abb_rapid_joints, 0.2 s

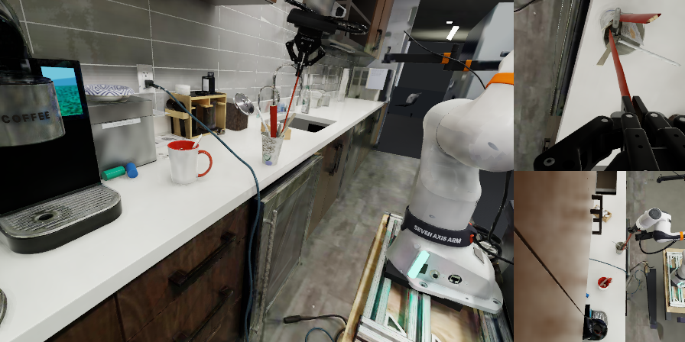R joints 18 -31 -31 -128 -27 117 71, 460 -188 537, 22 -19 -96, 94 30 16, 6. Camera 91 629 554, 47 -78 -40, -83 -55 9
MoveAbsJ [18.2,-31.5,-30.7,-128.4,-26.8,116.6,71.3], vmax, fine, tool0;
g_MoveTo 5.6;

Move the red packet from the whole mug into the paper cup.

MoveAbsJ [18.1,-30.7,-31.3,-129.4,-27.2,118.4,71.6], vmax, fine, tool0;
g_MoveTo 0.0;
